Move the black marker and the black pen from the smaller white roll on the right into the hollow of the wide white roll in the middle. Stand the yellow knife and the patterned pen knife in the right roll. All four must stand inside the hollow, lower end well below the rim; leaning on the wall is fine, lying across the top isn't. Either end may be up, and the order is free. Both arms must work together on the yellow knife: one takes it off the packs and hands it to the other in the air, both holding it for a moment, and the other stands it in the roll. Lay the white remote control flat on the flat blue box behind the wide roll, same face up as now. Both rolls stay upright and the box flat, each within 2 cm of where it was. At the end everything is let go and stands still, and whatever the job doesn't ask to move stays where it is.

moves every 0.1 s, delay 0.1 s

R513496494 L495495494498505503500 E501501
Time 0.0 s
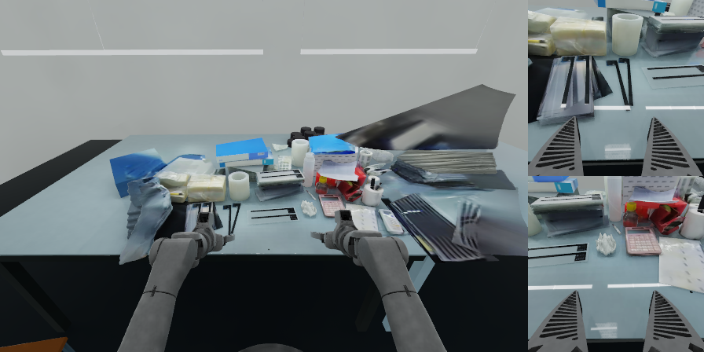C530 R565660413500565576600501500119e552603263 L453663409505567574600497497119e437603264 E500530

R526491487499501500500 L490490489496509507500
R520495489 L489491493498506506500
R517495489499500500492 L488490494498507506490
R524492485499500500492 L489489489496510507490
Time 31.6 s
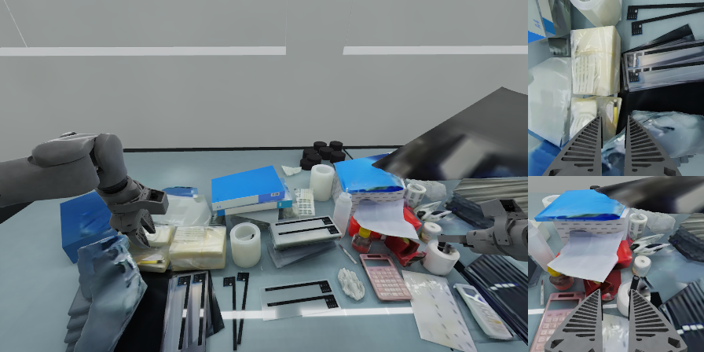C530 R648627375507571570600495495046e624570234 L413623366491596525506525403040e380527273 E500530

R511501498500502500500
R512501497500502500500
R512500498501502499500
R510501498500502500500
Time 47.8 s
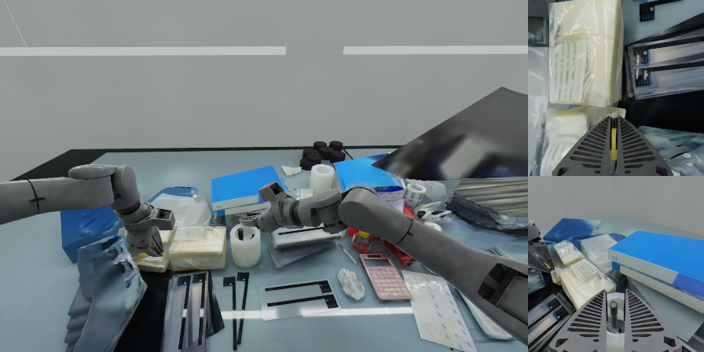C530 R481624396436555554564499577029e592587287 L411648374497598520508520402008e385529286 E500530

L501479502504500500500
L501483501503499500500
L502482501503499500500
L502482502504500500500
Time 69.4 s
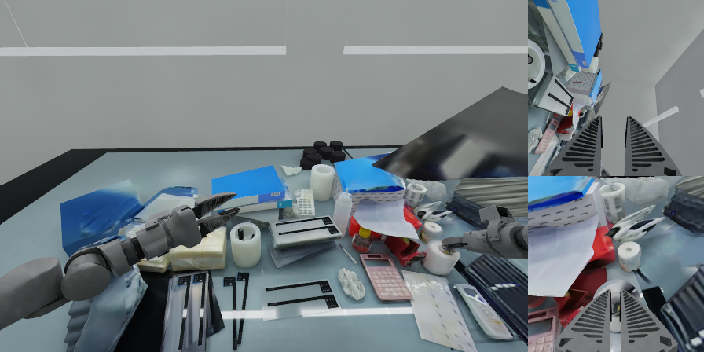C530 R663645387502577564598512483015e624570256 L478591373578497562486402513041e382557250 E500530

R498498466
R497512459e499506466
R497513459e496509467
R497514459
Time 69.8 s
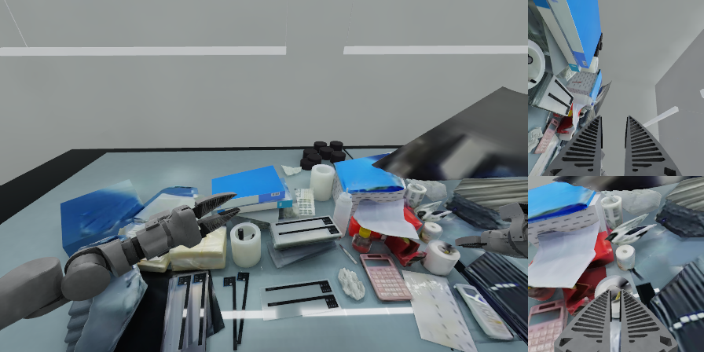C530 R664638376502576565598512483015e626568246 L478591373578497562486402513041e382557250 E500530

R497512461498499500500
R498512461499499499509
R498512462499499499509
R499513464499499499516
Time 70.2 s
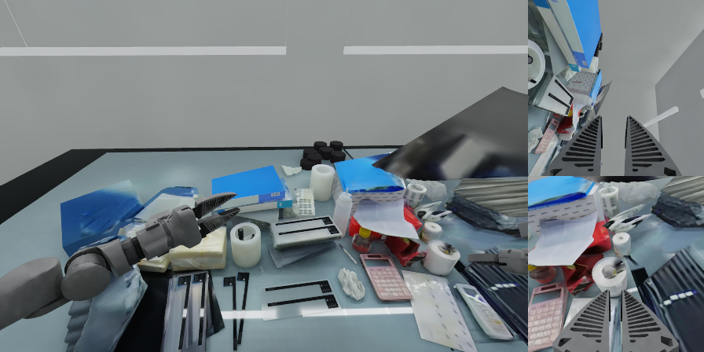C530 R664640362502577564598511483020e625570233 L478591373578497562486402513041e382557250 E500530

R500511465499499498512
R500511466500499497521
R499512467500499497516
R500513467500499497526
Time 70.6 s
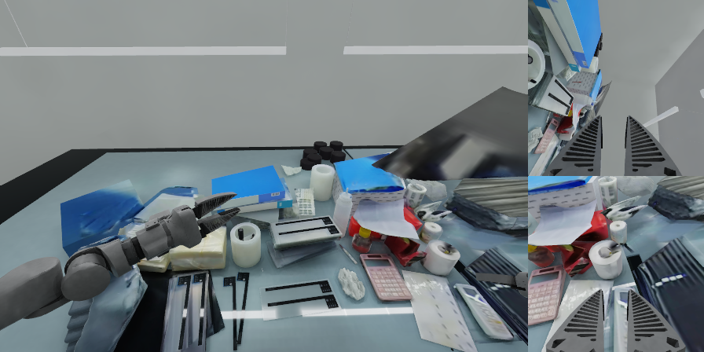C530 R664644349504577564599507485044e621570221 L478591373578497562486402513041e382557250 E500530

R501512468500498497520
R500511470501498497528
R500509475501499497520e487503477
R501507480500500498510e489503483
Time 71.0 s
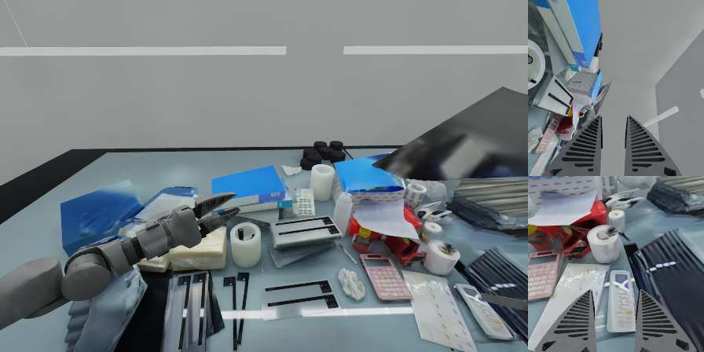C530 R665649337506576564599503487079e617570210 L478591373578497562486402513041e382557250 E500530

R500502490
R500501492501499499520
R501500492501499498519
R501501491500499498510
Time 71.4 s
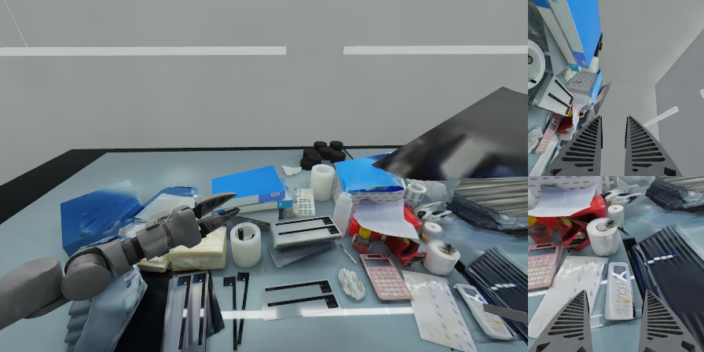C530 R665651332507576564599502487098e614571206 L478591373578497562486402513041e382557250 E500530

R501501493
R501500495
R501500496
R501499496501500499500
